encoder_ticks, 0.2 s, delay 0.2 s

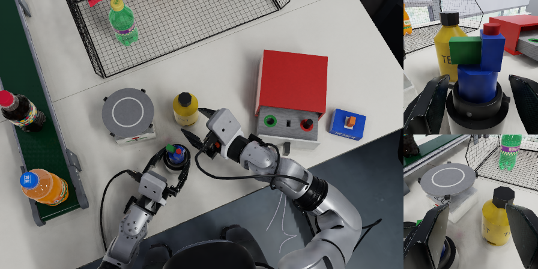R joints -31 -43 21 -26 57 35 -6, 340 -48 141, 75 60 -27, 62 -79 -4, 52. L joints -10 30 -32 -6 -23 -8 -6, 293 7 69, 73 -68 -4, -69 -73 -2, 55. Camera 78 4 941, 28 -7 -96, -25 -97 0
1697,1557,2289,1752,2698,2445,1977,52,1933,2395,1680,1980,1784,1955,1975,55

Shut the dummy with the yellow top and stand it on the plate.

1719,1629,2311,1897,2549,2257,2027,54,1981,2459,1707,1927,1743,1932,1933,82
